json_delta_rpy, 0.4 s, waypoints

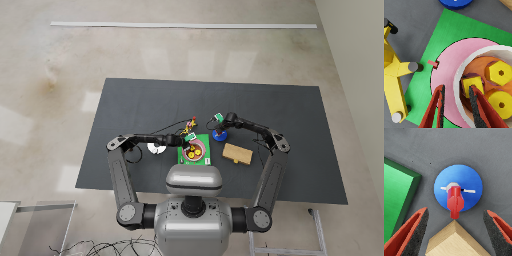R 502 -171 132, 16 8 -98, 50 -87 1, 60. L 408 36 124, 23 -44 -87, -89 -45 -1, 26. Camera 78 5 1225, 37 1 -93, 3 -100 0

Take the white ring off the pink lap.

{"right": {"position": {"x": 0.1, "y": 0.1, "z": -0.1}}, "left": {"position": {"x": 0.4, "y": 1.5, "z": -34.0}, "rotation": {"roll": -0.1, "pitch": 0.1, "yaw": 0.0}}}
